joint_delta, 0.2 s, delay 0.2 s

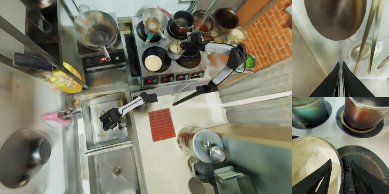R joints 24 102 64 -11 10 11, 435 -136 441, 66 11 -74, 17 -99 0, 45. L joints 114 165 78 -7 9 -65, -114 615 54, 16 1 -99, 0 100 1, 8. Camera -185 423 1288, 21 -13 -97, -19 -98 9

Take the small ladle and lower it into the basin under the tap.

R500500500500500500501 L499501497507499504492
